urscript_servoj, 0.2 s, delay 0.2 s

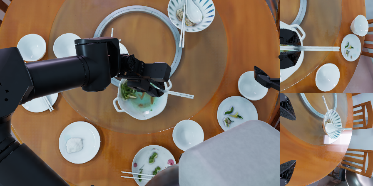R joints 18 -7 -29 -152 18 70 61, 377 -343 215, 79 21 -58, 26 -97 0, 92. L joints 65 144 41 -113 59 6 -32, 333 19 157, -23 -54 -81, -92 38 1, 10. Camera 169 123 1002, 19 -3 -98, -14 -99 0
servoj([0.3210, -0.1140, -0.4982, -2.6580, 0.3164, 1.2138, 1.0563]) # right
rq_move(0) # right
servoj([1.1400, 2.5123, 0.7113, -1.9646, 1.0262, 0.1063, -0.5597]) # left
rq_move(228) # left

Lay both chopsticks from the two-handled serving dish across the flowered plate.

servoj([1.1258, 2.5061, 0.7120, -1.9784, 1.0319, 0.1113, -0.5636]) # left
rq_move(255) # left
